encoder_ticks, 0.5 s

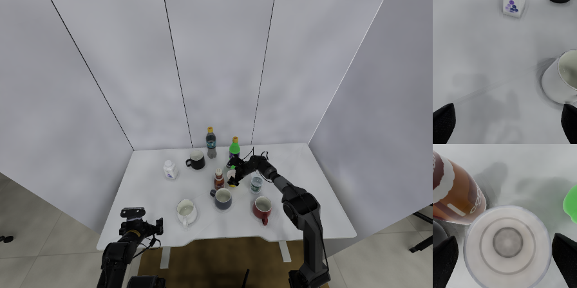R joints 22 119 -98 24 52 -49, 451 -68 84, 25 44 -86, 85 -53 -3, 89. L joints -2 36 -36 3 52 -3, 194 308 178, 66 1 -75, 2 -100 0, 99. Camera -77 25 891, 69 -1 -72, -4 -100 -3
2293,3407,930,2323,2636,1485,89,2024,2460,1634,2077,2637,2014,99

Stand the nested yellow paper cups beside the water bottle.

2293,3407,930,2323,2635,1485,79,2024,2460,1634,2077,2637,2014,100
